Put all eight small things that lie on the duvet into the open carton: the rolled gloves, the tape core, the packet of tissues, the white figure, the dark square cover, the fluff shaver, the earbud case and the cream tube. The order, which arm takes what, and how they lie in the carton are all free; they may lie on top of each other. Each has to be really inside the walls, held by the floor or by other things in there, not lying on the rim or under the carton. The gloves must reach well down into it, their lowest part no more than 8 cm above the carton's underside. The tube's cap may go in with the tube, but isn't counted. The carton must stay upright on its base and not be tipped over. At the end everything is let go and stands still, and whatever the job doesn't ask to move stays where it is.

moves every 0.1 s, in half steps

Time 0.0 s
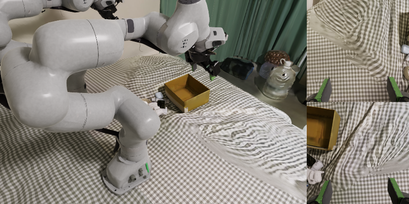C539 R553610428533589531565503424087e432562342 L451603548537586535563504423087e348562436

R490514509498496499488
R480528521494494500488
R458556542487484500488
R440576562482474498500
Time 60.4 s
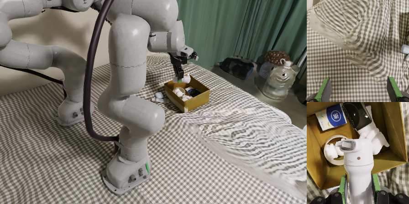C539 R541663501515599499519496402041e491540406 L451603548537586535563504423087e348562436

R554564574509486512490
R543570564509488512490
R532576554507490509490
R525580545507492509490
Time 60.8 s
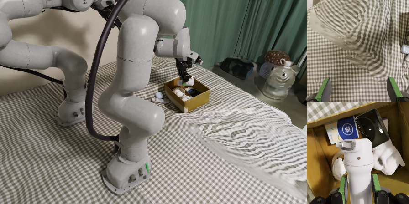C539 R548674508514599502524499403041e498546416 L451603548537586535563504423087e348562436

R516576538506494508490
R513570530504494508490
R512558526504496506490
R511546523502496505490
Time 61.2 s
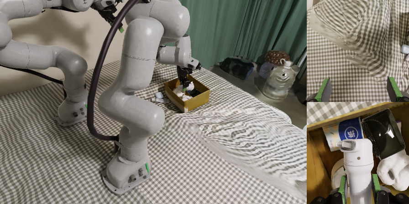C539 R550685511512599503525500403041e502551422 L451603548537586535563504423087e348562436

R508528520503496503490
R507512517
R505502517
R504498512
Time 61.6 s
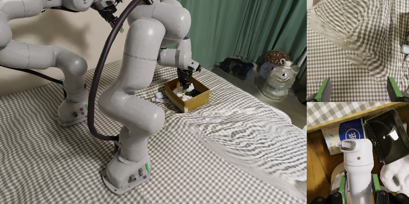C539 R550688512512599503526500403041e504552424 L451603548537586535563504423087e348562436

R504496512
R503498510
R500502506
R499504504
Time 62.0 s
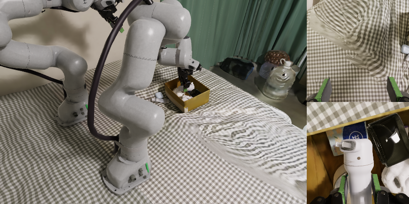C539 R551687513512599504528501404041e504552425 L451603548537586535563504423087e348562436

R497504503
hold
hold
hold
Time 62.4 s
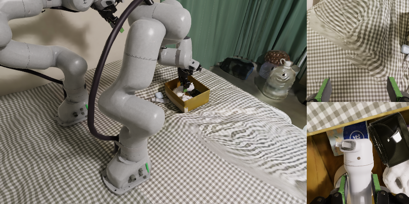C539 R551688513511599505527501404041e504553425 L451603548537586535563504423087e348562436

hold
hold
R498498499500500500514
R498498499500500500510
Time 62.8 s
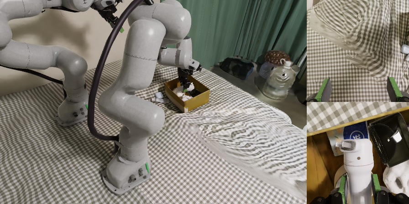C539 R551688513511599505527502404043e504553425 L451603548537586535563504423087e348562436

R498498499500500500510
R498498499499500502506
hold
hold
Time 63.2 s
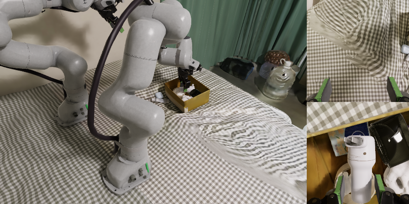C539 R551687513511599505527502404051e504553425 L451603548537586535563504423087e348562436

R499500496
R498500495
R497500497
R497500497
R497500497
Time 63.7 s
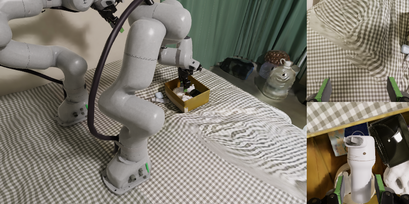C539 R551687513510599505527502404051e504553425 L451603548537586535563504423087e348562436

R497500497
R499500497
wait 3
R498482499
R496466499
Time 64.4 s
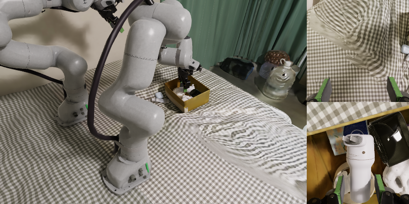C539 R550687513510599504527501404051e504552424 L451603548537586535563504423087e348562436

R486432497496512499500
R476402496494522498500
R442390503487550493500
R410392509481572489500
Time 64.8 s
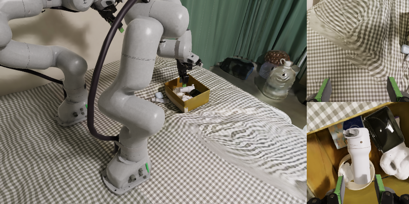C539 R546676514509600498513497401051e500550422 L451603548537586535563504423087e348562436

R385426519474588482500
R383460526473596475500
R396492529472598465500
R414516533470598458500
